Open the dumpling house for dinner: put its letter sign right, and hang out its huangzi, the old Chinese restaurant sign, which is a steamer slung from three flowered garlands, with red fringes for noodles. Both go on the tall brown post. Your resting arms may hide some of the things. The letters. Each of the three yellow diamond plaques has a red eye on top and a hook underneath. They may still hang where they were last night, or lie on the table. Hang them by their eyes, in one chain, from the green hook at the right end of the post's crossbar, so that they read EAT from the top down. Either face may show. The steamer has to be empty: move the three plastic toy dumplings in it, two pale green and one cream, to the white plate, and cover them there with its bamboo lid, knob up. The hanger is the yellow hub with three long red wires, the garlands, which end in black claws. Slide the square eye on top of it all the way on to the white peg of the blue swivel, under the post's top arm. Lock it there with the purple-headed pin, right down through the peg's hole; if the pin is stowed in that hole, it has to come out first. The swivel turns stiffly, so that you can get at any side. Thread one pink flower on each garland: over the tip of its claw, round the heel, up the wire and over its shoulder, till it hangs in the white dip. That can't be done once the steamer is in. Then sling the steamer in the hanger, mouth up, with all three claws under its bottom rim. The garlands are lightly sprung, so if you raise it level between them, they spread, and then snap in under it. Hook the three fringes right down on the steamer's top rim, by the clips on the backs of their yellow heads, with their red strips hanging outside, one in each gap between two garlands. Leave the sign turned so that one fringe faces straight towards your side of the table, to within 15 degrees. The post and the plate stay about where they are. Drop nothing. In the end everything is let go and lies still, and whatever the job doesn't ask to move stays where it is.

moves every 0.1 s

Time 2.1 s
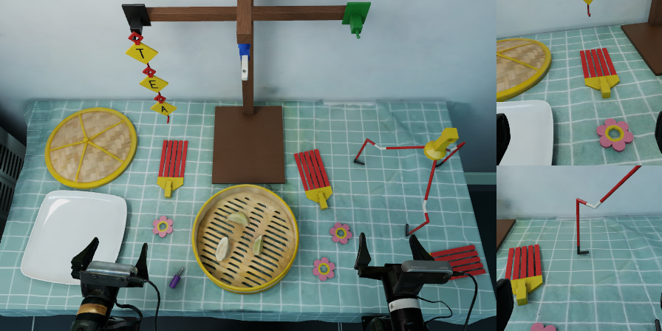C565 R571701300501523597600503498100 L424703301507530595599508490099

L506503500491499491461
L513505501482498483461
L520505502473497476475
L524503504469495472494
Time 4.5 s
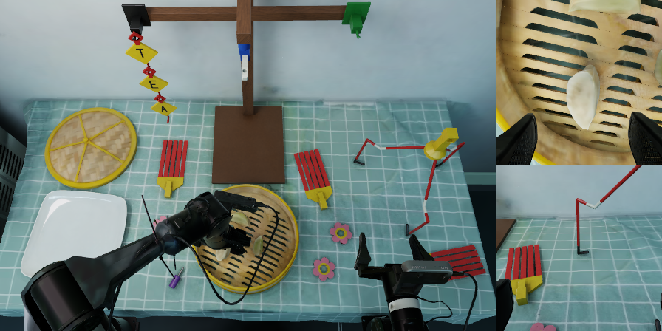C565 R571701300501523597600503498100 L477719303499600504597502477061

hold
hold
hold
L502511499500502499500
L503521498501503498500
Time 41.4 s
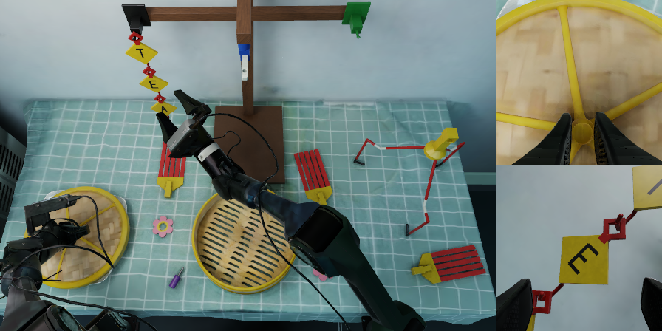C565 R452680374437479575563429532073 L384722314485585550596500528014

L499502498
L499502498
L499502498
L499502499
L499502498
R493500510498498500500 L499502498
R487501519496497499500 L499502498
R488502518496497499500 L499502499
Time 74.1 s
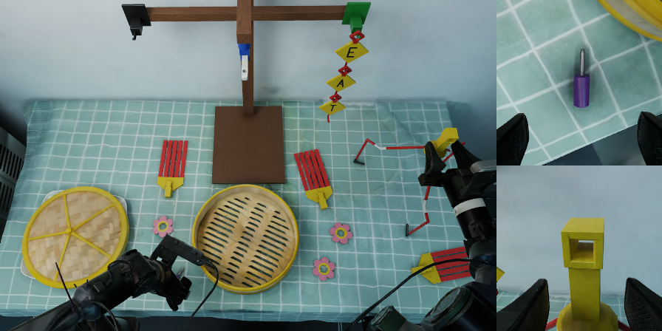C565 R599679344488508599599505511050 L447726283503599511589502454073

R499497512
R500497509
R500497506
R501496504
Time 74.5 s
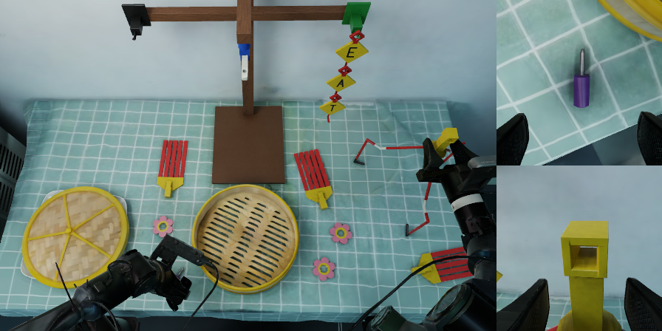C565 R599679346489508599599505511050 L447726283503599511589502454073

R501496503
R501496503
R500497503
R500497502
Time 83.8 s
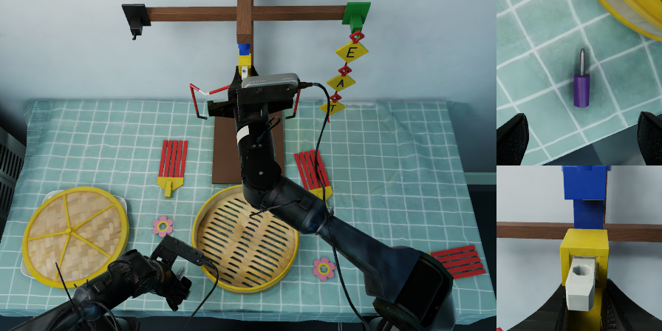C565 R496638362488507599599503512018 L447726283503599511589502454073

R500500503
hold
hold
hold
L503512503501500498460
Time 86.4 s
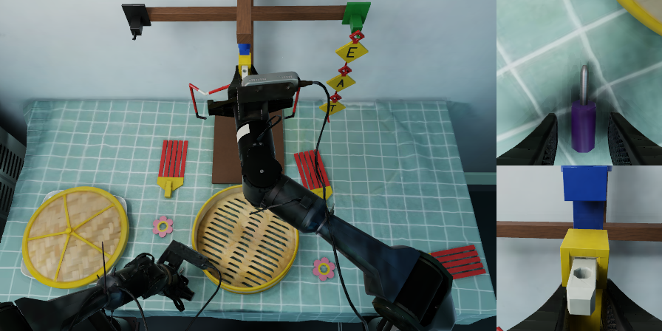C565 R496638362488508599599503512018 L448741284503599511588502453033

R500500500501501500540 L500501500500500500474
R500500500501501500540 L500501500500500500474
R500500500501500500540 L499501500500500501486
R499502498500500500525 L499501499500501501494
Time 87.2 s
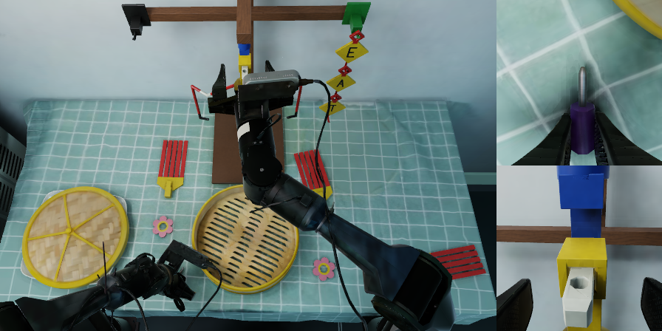C565 R497637363488506599599503512073 L448741284504599512589502454014

R500502499
R503500486499501500500
R506498474500502500500
R507501464497501501500 L495486495498500502490
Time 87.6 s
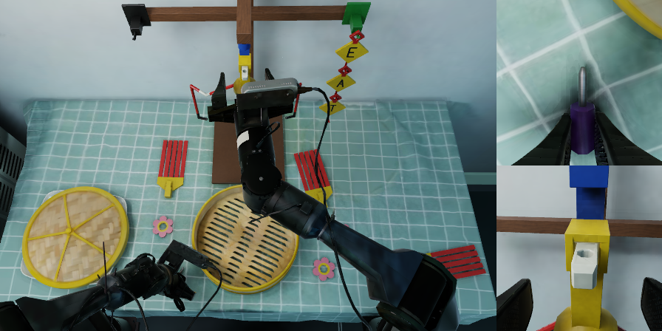C565 R497639358488507599599501512073 L448741284504599512589502454014

R508504462494499502500 L491472491496500503490
R517519463484498504500 L496458499502511503490
R525534465474498506500 L505449510509522501490
R535549466468499506500 L514445522517533500490
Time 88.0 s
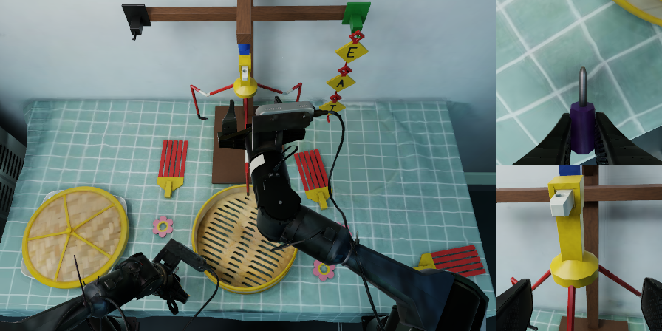C565 R502644346485524596599509514073 L447730284501599513582507443014

R539558466465500505500 L519444528520539500490
R542564469465501503500 L520444530522541503490
R543566471466502501500 L521443530523542505490
R542567473467503500500 L521442531524541508490
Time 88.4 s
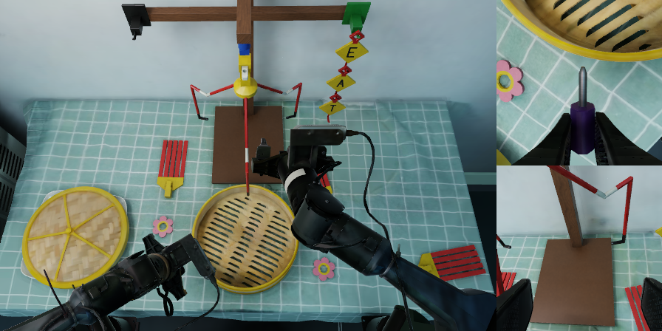C565 R516664336486557581599516506073 L454714294508594533548525416014

R541567474468503499500 L522442531525540510490
R540566474469504499500 L522441531525539513490
R540566474469504499500 L522440531526537514490
R540565473470505499500 L522440532526535517490
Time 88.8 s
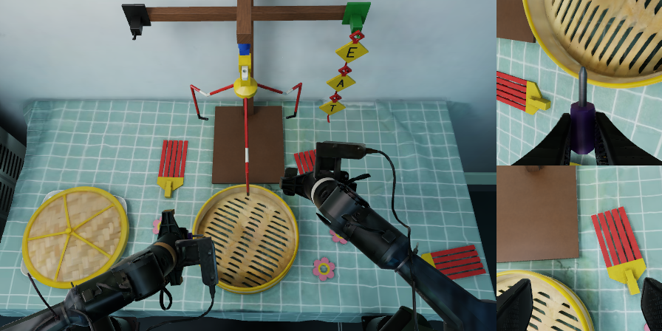C565 R530686328492582556599514494073 L463696305515584552504552415014

R539565473471506500500 L523442532527534519490
R539565474471506500500 L523441532527532522490
R539565474471506500500 L523441531528530524490
R538565475472506499500 L523439530529527526490
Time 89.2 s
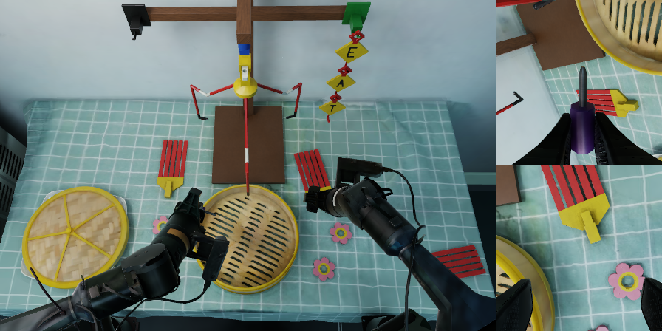C565 R544707319496596528598509482073 L472679315518570569461569439014

R537563475472506499500 L522439530529525527490
R531552479477506500500 L522438530529522528490
R524541483482505501500 L521438529530520529490
R512524490490503501500 L521437528530517531490
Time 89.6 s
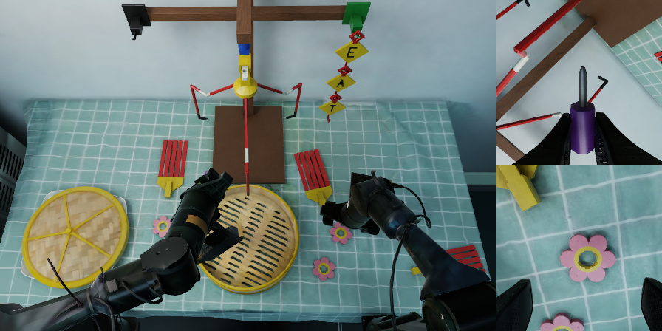C565 R555723312499600503597502474073 L481663324519552583428565476014

R504511496496501502500 L521436528530514533490
R499504500 L521436527530511534490
R498502501 L519436526531508534490
R498502500 L518436524531505535490
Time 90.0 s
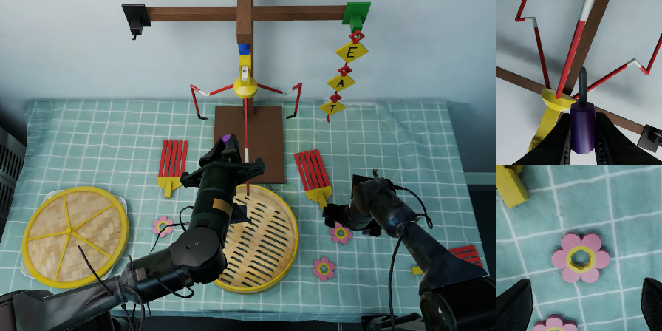C565 R556724312499600502597501475073 L490646334517530594407535506014

R498502500 L518435523531502535490
R499502500 L515442520526499529490
L511451516521497522490
L503466509513497512490
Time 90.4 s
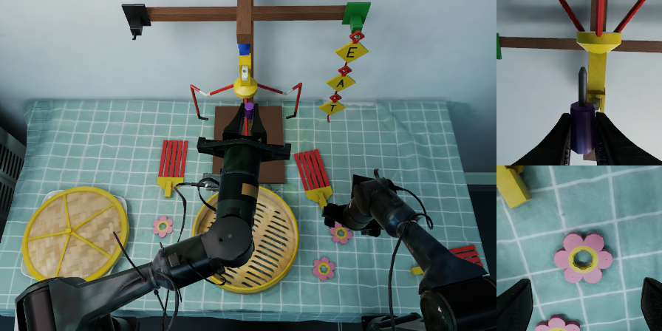C565 R556724312498600502597503474073 L499632340515509598401502515014

L496478504508497505490
L492485501504497501490
L491486500502497499490
L491487500502498499490
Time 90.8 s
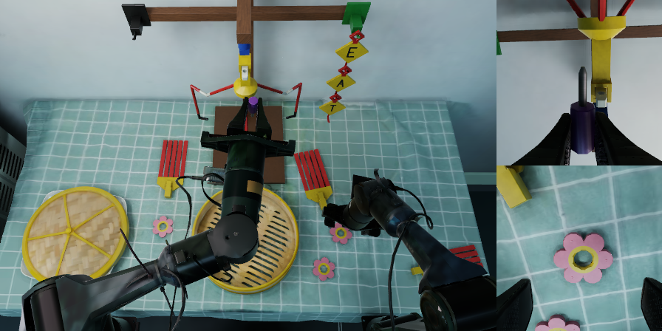C565 R556724312498600501597503474073 L500631341514506599401497514014

L491488499502498499490
L492490499
L493491498
L494492499
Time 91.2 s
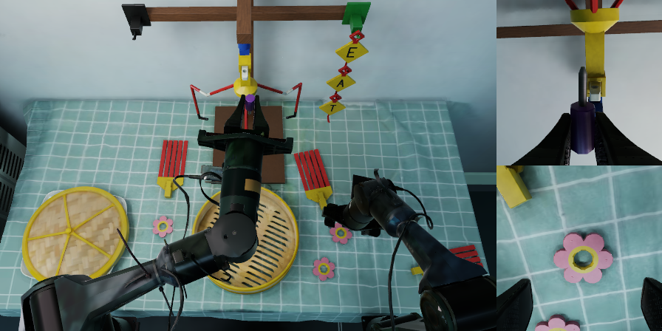C565 R556725312498600501597503474073 L498629341513505599401497513014

L497494499
L499497499
hold
hold
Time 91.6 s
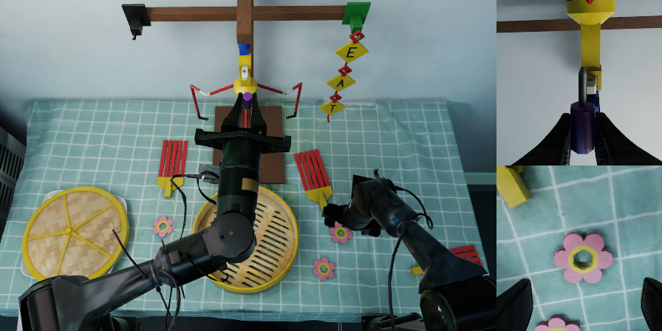C565 R556725312498600501597503474073 L497628341512504599401498513014

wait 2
L500492505
L500482510
L500474514
L503475517
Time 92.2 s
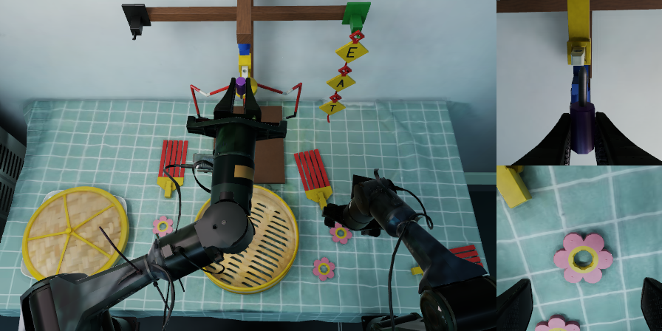C565 R556725312498600501597503474073 L495619344510502599401499510014

L506483519499502500490
L507488520
L508497520499503499490
L509503518
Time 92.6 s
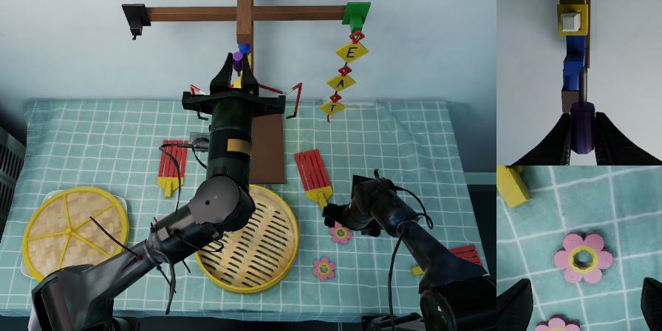C565 R556725312498600501597503474073 L494613349510502599401501510014

L509507516
L509508511
L508508509
L508507509
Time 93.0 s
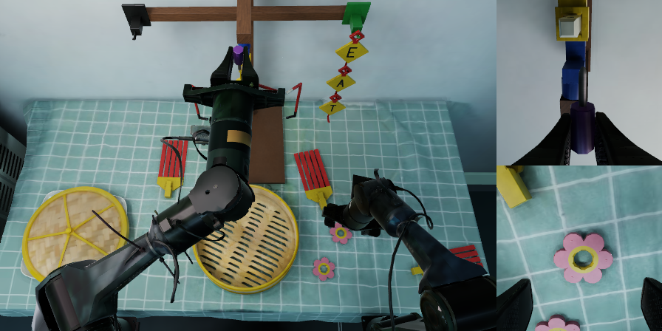C565 R556725312498600501597503474073 L494614352511502599401501511014

L507507511499501501490
L507508512
L507508510
L508507507
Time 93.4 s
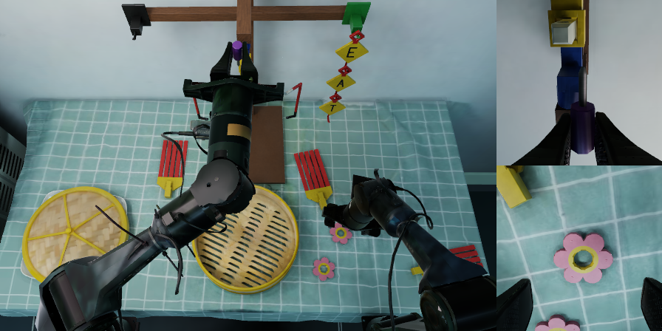C565 R556725312498600501597503474073 L494614355510502600400500510014

L508506504
L508506503
L508506503
L508506503
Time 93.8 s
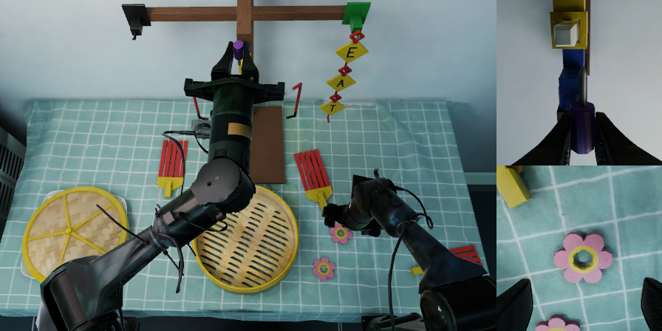C565 R556725312498600501597503474073 L495615355510502599401500510014

L507505503
L504504502
L502502501
hold
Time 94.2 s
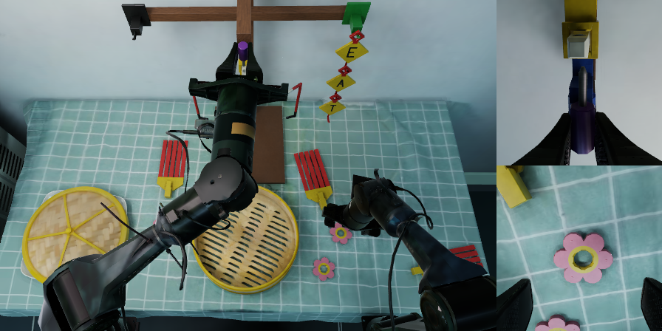C565 R556725312498600501597503474073 L496616356512503599401500512014

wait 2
L501501500
L502501501499501499490
L503502501
L502501500
L501501500
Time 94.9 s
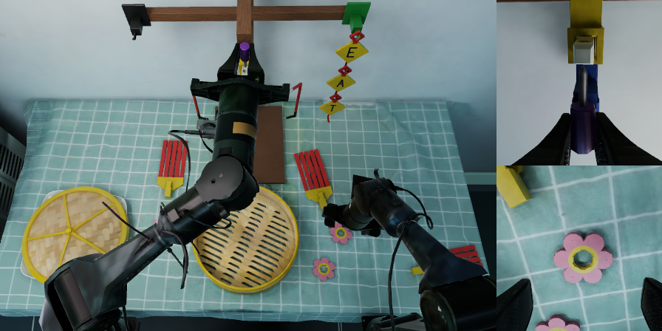C565 R556725312498600501597503474073 L497617356512504599401501512014

hold
L500502500
L500504500
L500505500
L499505500499499500490
L499504500
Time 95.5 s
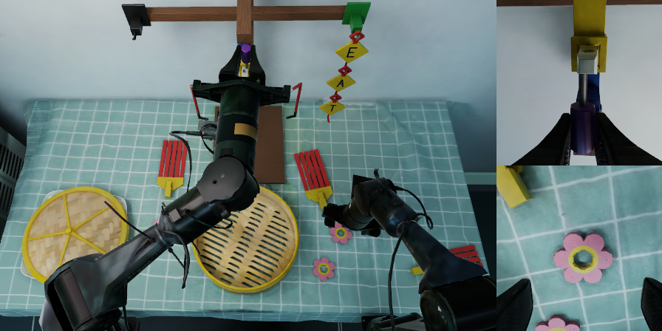C565 R556725312498600501597503474073 L497618356513504599401501513014

L499506500
L498507500
L499507500
L499507499
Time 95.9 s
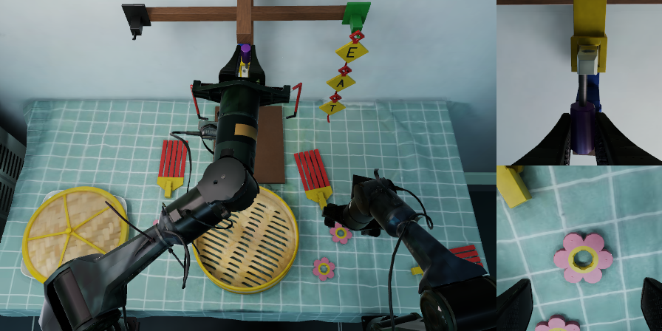C565 R556725312498600501597503474073 L497618356512504599401501512014

L499507500
L499507500
L499507499
L499507499
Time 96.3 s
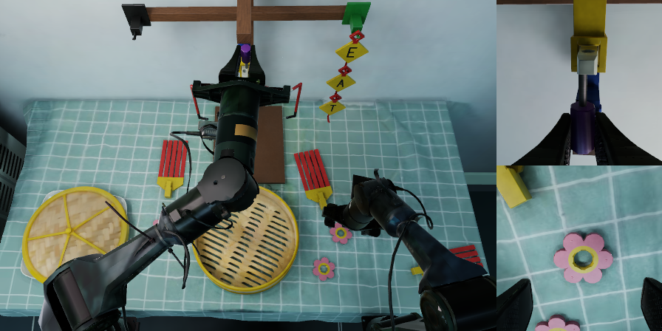C565 R556725312498600501597503474073 L497618356513503599401501512014

L499507500
L499506500
L500506501
L500505501
L500505501
L500505501
L500505501
L500504501
L500504501
L500504501
L500504501
L500503501
L500503501
L500503500
L500503501
L500503501
L500503501
L500503500
L500507501498500501490
L500510501
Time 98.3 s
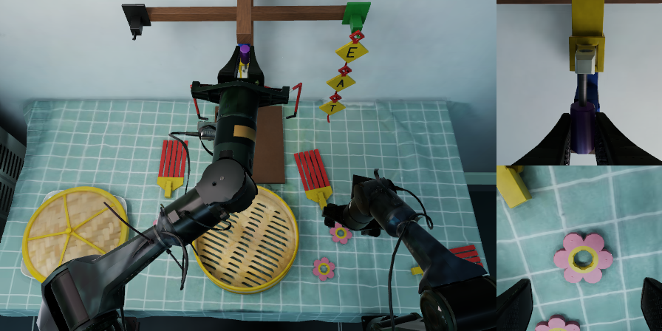C565 R556725312498600501597503474073 L497618356513503599401501513014

L500511502497500500490
L502513502497500500490
L502510503498500500490
L501498502
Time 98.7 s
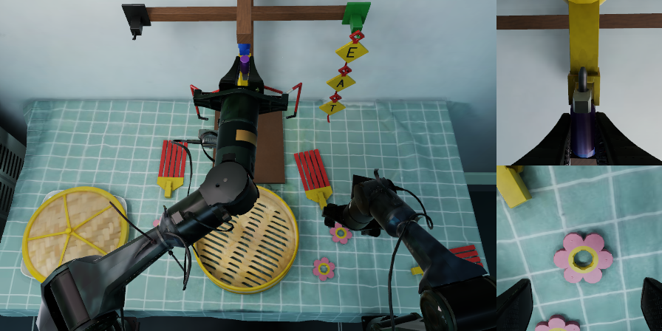C565 R556725312498600501597503474073 L497624356511509599401500511014

L502497502
L502497502
L502497502
L502497502
L502497502
L502497502
L502497502
L501498501
L501498501
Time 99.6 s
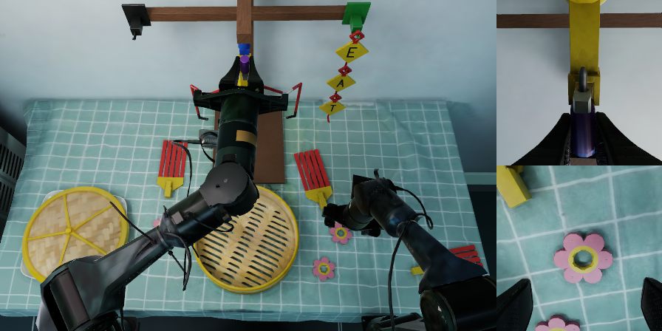C565 R556725312498600501597503474073 L497624356511508599401501511014

L501498501
L500498501
L501498501
L501498501
L501498501
L501498501
L500498501
L500498501
R498511502501501500500 L500498501
R497521504502502500500 L501498501
R497520504 L501498501
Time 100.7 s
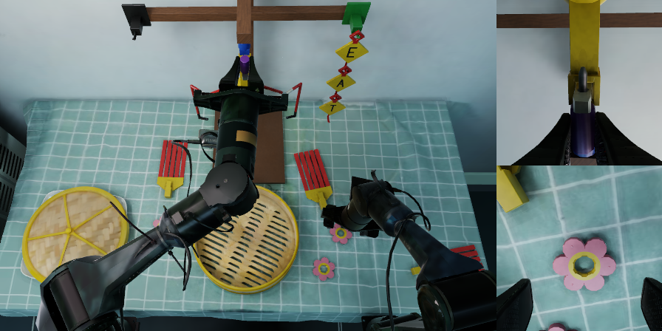C565 R556728312497600502596503473073 L497624356511508599401501511014

R498519501 L500498501
R498516499500501500500 L500498501
R499514498 L501498501
R499513499 L500498501
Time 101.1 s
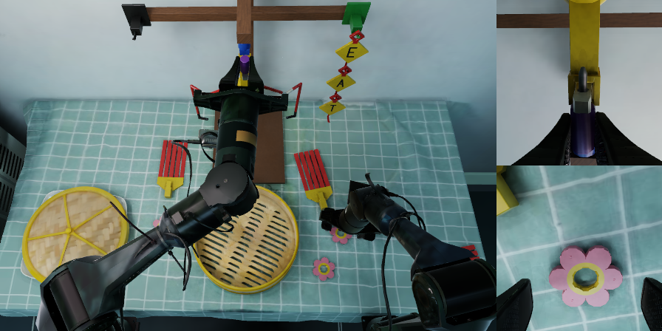C565 R555734312497600502596503472073 L497624356511508599401501511014

R498511500 L500498501
R498510501 L500498501
R499509500 L500498501
R499509499500500499500 L501498501
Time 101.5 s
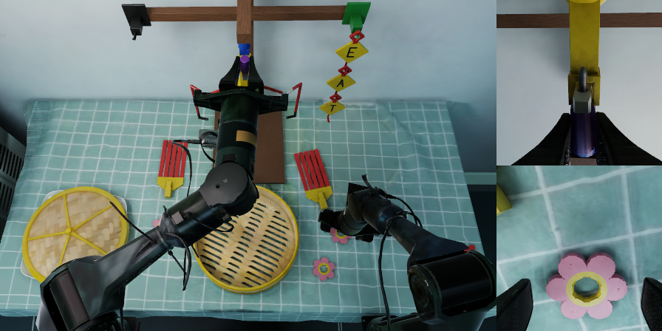C565 R555737312497600502596503472073 L497624356511508599401501511014

R499509498 L501498501
R499508499 L500498501
R500505499 L500498501
R500502500 L500498501
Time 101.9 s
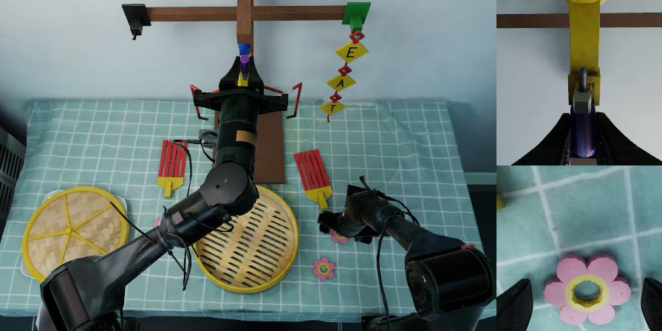C565 R555739311497600502596503471073 L497624356511508599401501511014

R500502500 L501498501
R500502500 L500498501
R500502500 L500498501
R500502500 L501498501
R500502500 L501498501
R500502500 L500498501
R500502500 L500498501
R500502500 L500498501
R500502500 L500498501
R500502500 L500498501
R500502500 L500498501
R500502500500499500472 L500498501500500500519
R500502500500499500472 L500498501500500500519
R500502499499499499484 L501497500500500499514
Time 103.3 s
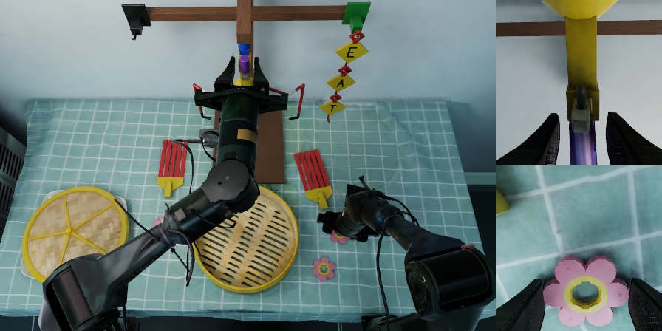C565 R555739312497600502596503471056 L497627358510510599401500510031

R500502498499499499490 L501492496
R500502498499499499490 L500486494502501498500
R501502498499499499490 L499486494502501498500
R501502499 L498487495
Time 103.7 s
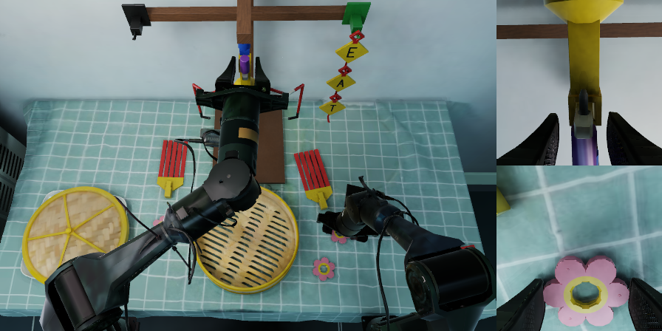C565 R555739312497600503596503472056 L497626358510510599401500510031

R501502499 L495490482
R501502498 L493493470501499499500
R501488495497500499490 L493504460496502495500
R502474493496500499490 L494514458492504491500
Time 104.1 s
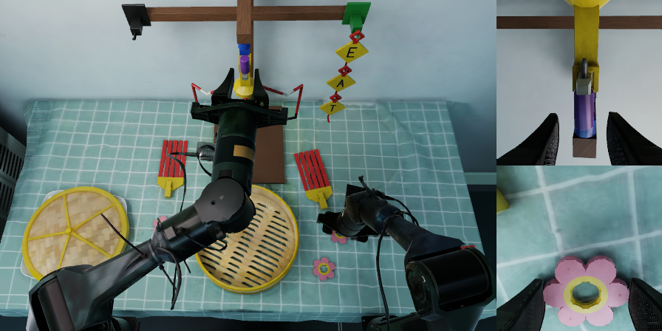C565 R555738311498600500596502472056 L496624348513511599401503513031

R492462492497506504490 L492534453484508485500
R479452497502513510490 L490551447477510481500
R459446496503520518490 L487563442470508479500
R443442492502523524490 L486567440467506478500
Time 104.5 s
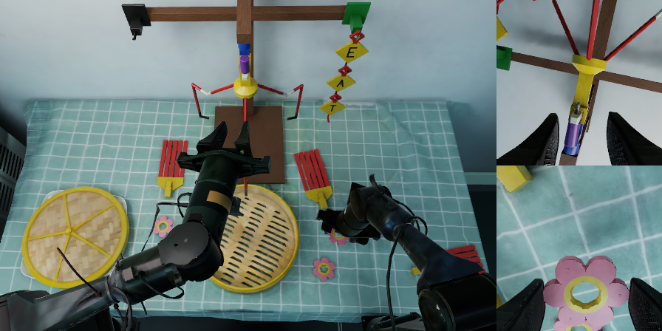C565 R549726308489599500591510460056 L492638330527530591405526520031

R431441488500522529490 L486567439466505479500
R425442486498520531490 L485567438466504481500
R421446484496517532490 L485567438467504483500
R419448483493516532490 L484567437467503485500
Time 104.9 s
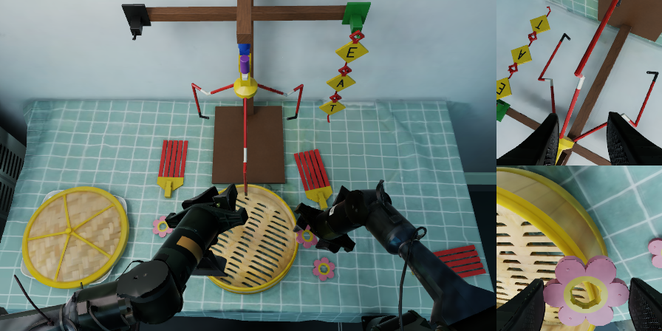C565 R527712303461592501574532441056 L486659309540554574414550510031

R418449482490516532490 L484565438468503486500
R418449483487516532490 L484563439469503487500
R421449483484516530490 L486552450475503490500
R423449484482517529490 L489542461480502493500
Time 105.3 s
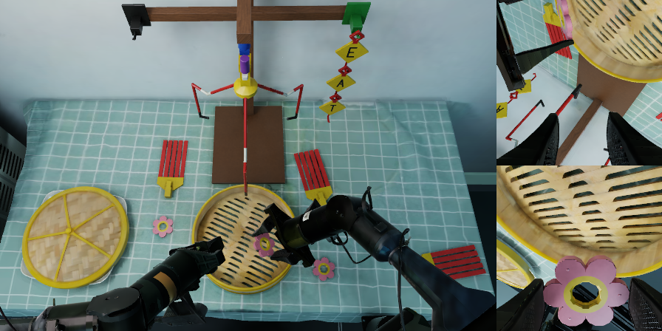C565 R502701295435576496551540424056 L480677291550569553420560496031

R437458486483513524490 L494524478488501496500
R450466488485510519490 L498512489494500498500
R470475495492506512490 L500505495497499499500
R483480499497504508490 L501504497
